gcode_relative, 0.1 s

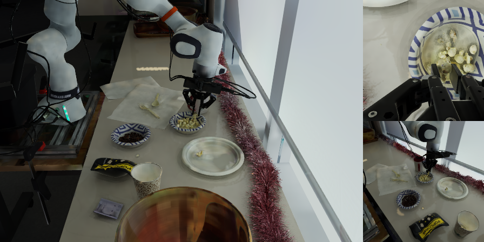R 554 -156 77, -14 2 -99, -97 18 15, 20. Camera 463 -1282 738, 2 85 -53, 100 -3 0

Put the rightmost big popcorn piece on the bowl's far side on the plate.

G91 G1 X0.0 Y0.0 Z0.0 A0.0 B0.0 C0.0 S20.1
